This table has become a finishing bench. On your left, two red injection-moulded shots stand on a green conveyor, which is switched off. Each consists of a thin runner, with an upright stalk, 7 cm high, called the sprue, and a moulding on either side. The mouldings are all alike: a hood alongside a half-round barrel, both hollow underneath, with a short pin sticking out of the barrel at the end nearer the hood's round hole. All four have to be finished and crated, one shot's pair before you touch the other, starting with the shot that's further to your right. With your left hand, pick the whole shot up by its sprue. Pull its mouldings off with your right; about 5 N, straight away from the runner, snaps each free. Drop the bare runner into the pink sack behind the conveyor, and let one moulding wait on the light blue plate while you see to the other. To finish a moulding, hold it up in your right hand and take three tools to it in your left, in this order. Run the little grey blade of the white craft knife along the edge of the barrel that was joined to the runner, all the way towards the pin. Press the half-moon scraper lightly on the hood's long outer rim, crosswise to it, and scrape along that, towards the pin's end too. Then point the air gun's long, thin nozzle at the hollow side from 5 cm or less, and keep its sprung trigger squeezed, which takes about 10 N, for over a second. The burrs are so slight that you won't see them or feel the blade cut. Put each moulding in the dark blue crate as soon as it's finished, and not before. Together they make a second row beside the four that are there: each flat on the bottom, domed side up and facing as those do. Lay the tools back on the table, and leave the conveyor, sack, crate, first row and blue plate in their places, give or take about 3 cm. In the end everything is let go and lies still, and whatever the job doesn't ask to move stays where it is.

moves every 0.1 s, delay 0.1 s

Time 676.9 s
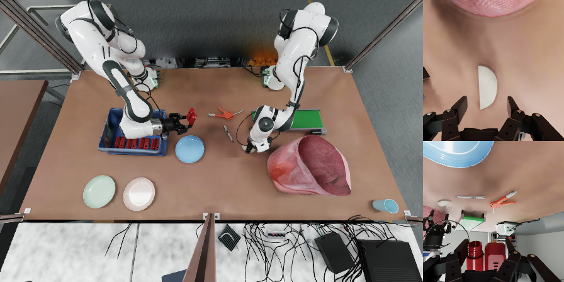C570 R464706356577549541452502588064e368606419 L558748328501600500459500409068e598613416

L501498502
L501498502
L501498502
L501498502
L501498502
L501499502
L501500502
L501500502
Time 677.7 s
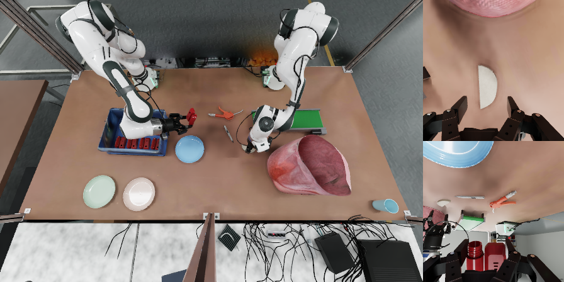C570 R464707356577548542452502588064e368606418 L558747328501600500459500409068e598613416

R500499498
R500499498
R501499498
R501499498
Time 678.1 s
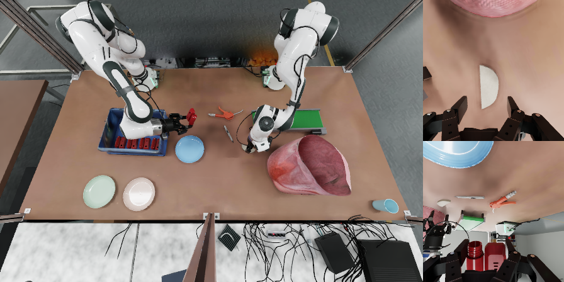C570 R464707356577548541452502588064e368606418 L559747328501600500459501409068e598613417

hold
hold
hold
hold
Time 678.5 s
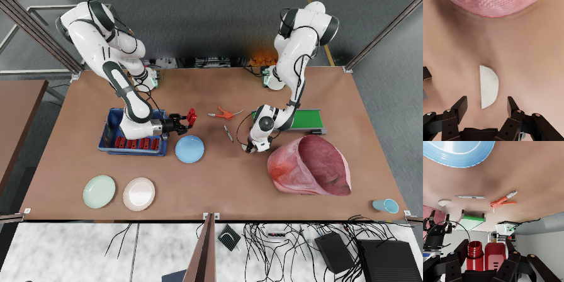C570 R465707355577548541452502588064e368606418 L559747328501600501459501409068e598613417

hold
L499504499
L499507499
L500517499499499500500
L500526498499498500500
L499535497
L498541495499497500500
L497540493499497500500
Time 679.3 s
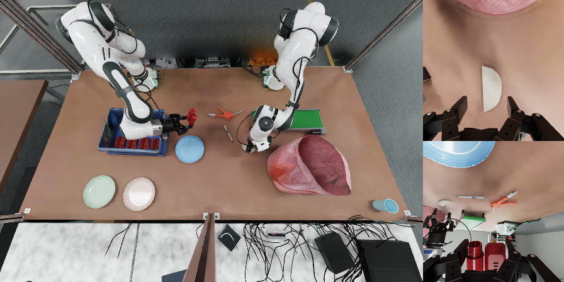C570 R465707355577548541452502588064e368606418 L559753330501600501460501408068e598614415

L496536492
L496527492
L495520491
L495514490
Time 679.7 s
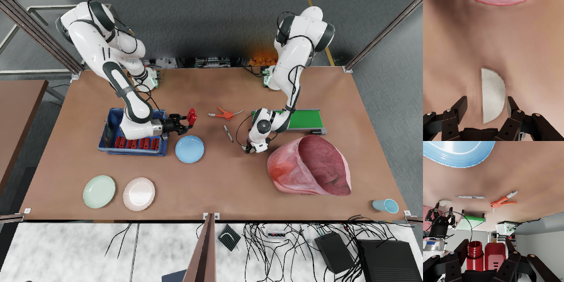C570 R465707355577548541452502588064e368606418 L560759331501600501460501408068e596617413

L495511489
L495510489
L495510489
L495510489
L495510490
L495510491
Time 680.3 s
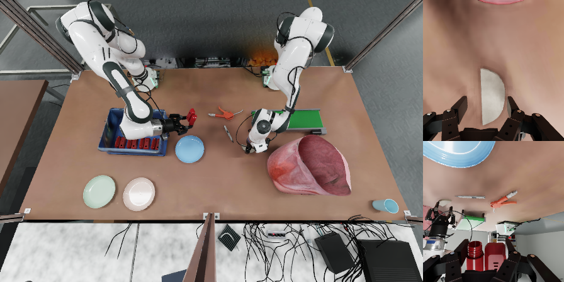C570 R465707355577548541452502588064e368606418 L560760330501600500460501408068e596618412

L496509493
L498506496
L499502498
hold
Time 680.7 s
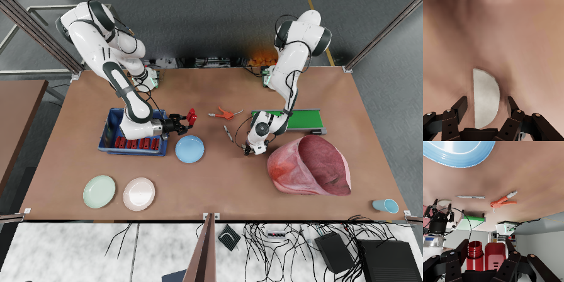C570 R465707355577548541452502588064e368606418 L558763328501600500462500408068e595620410

L501496501
L501496502
L501497502
L502497502
L502497502
L502497502
L502497502
L502497502
L502497502
L501497503
L502498503
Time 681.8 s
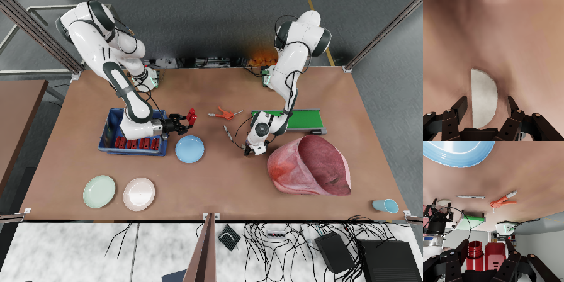C570 R465707355577548542452502588064e368606418 L558763327500600499462500407068e595620410

L502499503
L502499504
L502500503
L501500502
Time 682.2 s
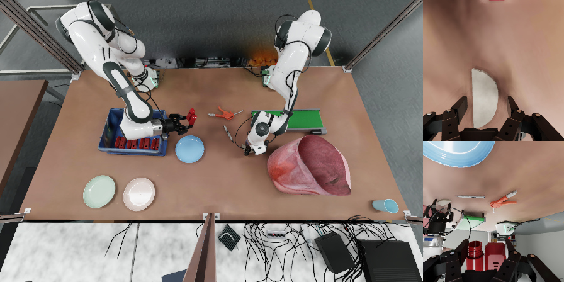C570 R465707355577548542452502588064e368606418 L558763328500600499462500407068e595620411

hold
hold
hold
L500500500500500500460
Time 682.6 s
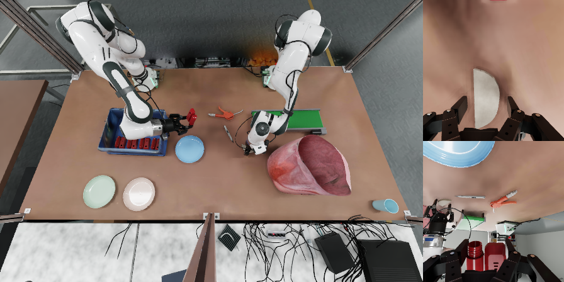C570 R465707355577548541452502588064e368606418 L559763328501600500462500407068e595620411

L500500500500500500460
L500500500500500500460
L500500500500500500460
L500500500500500500460
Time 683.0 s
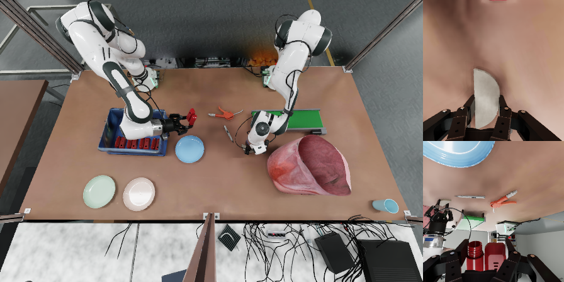C570 R465707355577548541452502588064e368606418 L559763328500600500462500407040e595620411

L500500500500500500460
L500500500500500500460
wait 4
L500498500
L500495500
L497484502500502500490
L494474505499504500490
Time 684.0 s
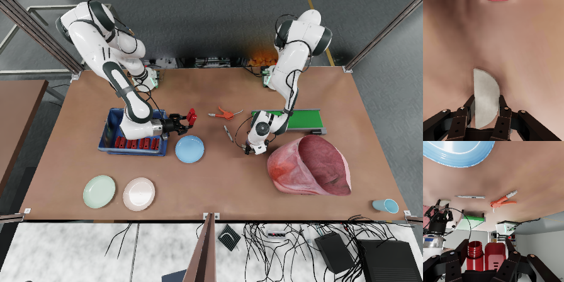C570 R465707355577548542452502588064e368606418 L558762328500600500462500407040e595619412

L483461513496515498490
L473452520493525497490
L459450531489539495490
L450451539486548494490
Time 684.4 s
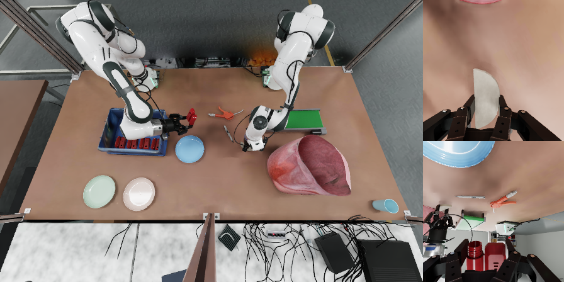C570 R465707355577548542452502588064e368606418 L551750331502600494445496417040e596613419

L443457543484555494490
L440462543483559494490
L439467542482560494490
L439469541482561494490
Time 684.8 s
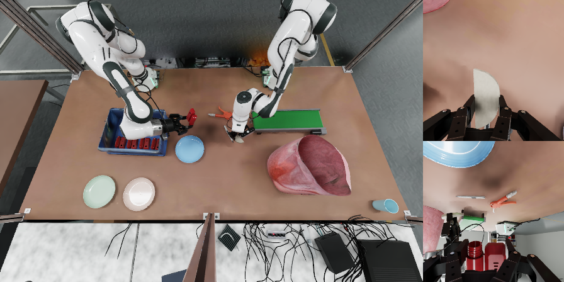C570 R465707355577548542452502588064e368606418 L532737344501597476408491462040e596605430

L437471540482561494490
L435471540483561494490
L434472539483561494490
L432472538482561493490
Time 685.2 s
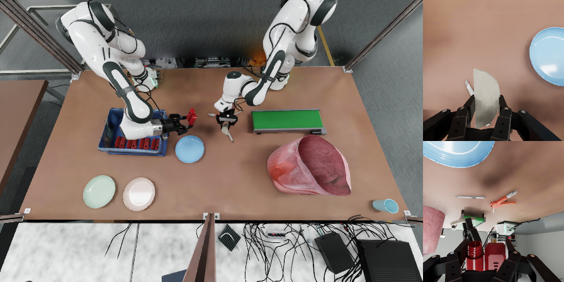C570 R465707355577548542452502588064e368606418 L512728357487592462403497525040e596601438

L431472537482560493490
L429473537483559494490
L427472534485553495490
L424471529486546496490
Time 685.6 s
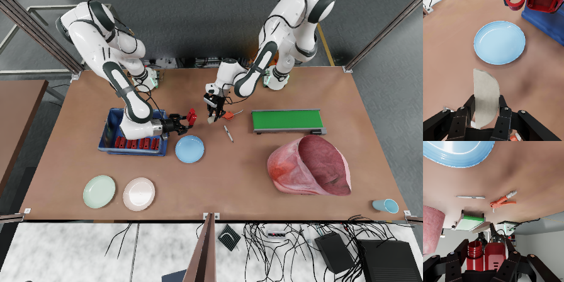C570 R465707355577548542452502588064e368606418 L494721369472587460430510571040e595600441

L427471519489533497490
L428474511493522499490
L442483500496512499490
L453492493499507500490
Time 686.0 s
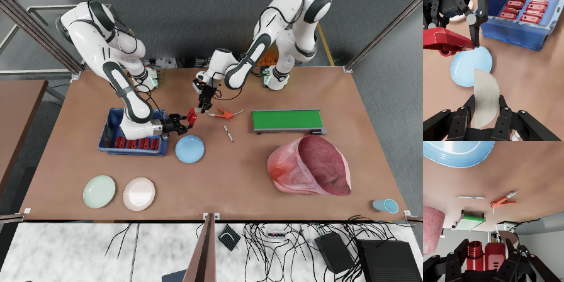C570 R465707355577548542452502588064e368606418 L475710378461584461458522588040e593600442

L467502491501504500490
L476507492
L482509494
L484508495
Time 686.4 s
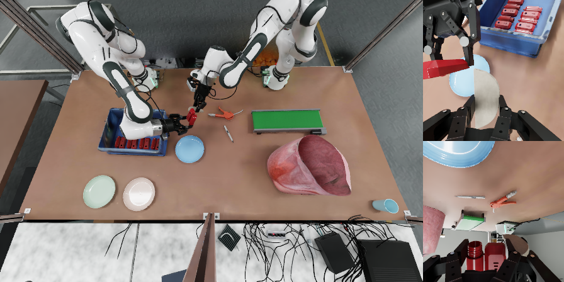C570 R465707355577548542452502588064e368606418 L470709376461584462460522589040e591602441

L485506496
L486505496
L487505496
L491505497
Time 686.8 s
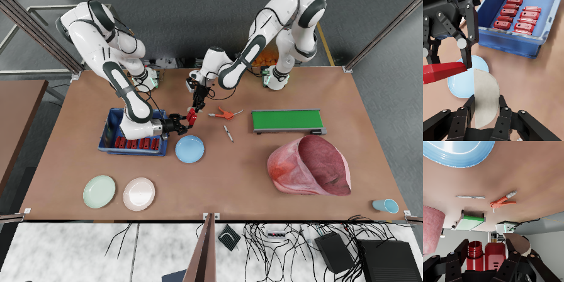C570 R465707355577548542452502588064e368606418 L468709376460584463461521590040e589603439

L495503498
L498501499
hold
L502497501
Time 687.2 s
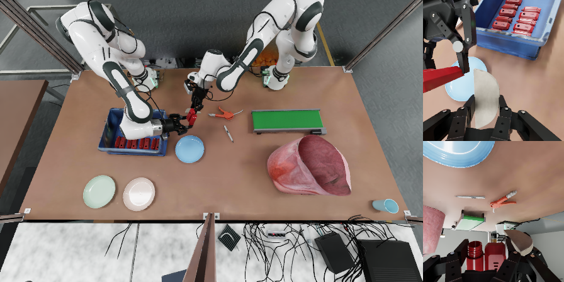C570 R465707355577548542452502588064e368606418 L466711375460584464462521590040e588605438

L502497501
L503498501
L503498501
L503498501
L503498501
L503498501
L503498501
L503498501
L503498501
L503498501
L503499501
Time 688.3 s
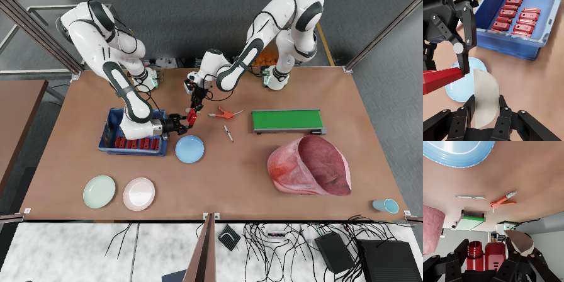C570 R465707355577548542452502588064e368606418 L466710375460584463462521590040e588604438

L503500501
L503501501
L502501501
hold
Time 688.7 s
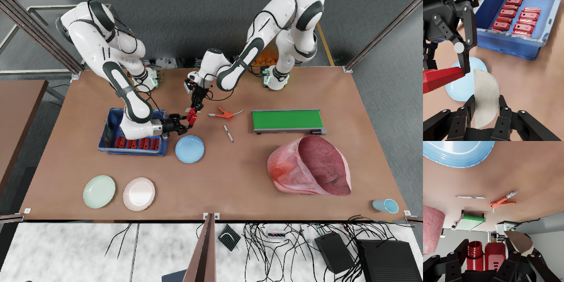C570 R465707355577548542452502588064e368606418 L466710375460584463462521590040e588604438

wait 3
L500500498
L501500497
L502500493499501500490
L503500491
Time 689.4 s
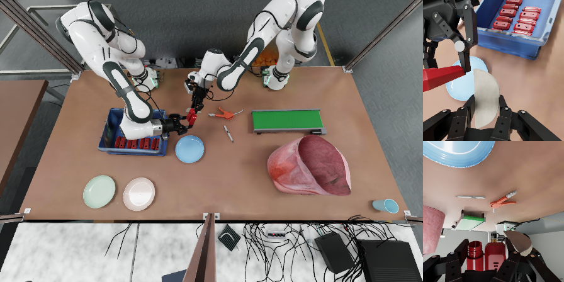C570 R465707355577548542452502588064e368606418 L467710375460584463462521590040e589604438

L503499488499502500490
L503499487500503500490
L501499488
L500499489
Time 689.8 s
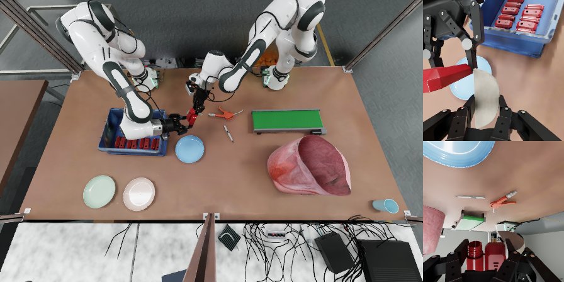C570 R465707355577548542452502588064e368606418 L469710371461584463463522590040e589604437

L497499492
L497499493
L497499493
L497498493
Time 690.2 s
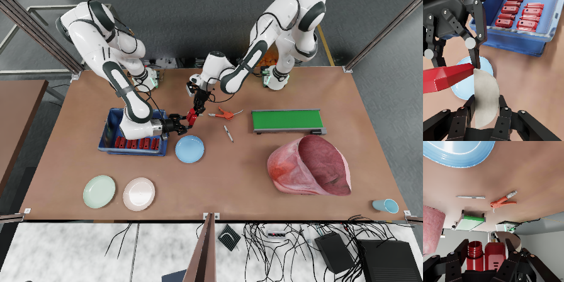C570 R464706355577548541452502588064e368606418 L470710370461585464464522591040e590604437

L498496494
L500494495
L501491495
L503488496
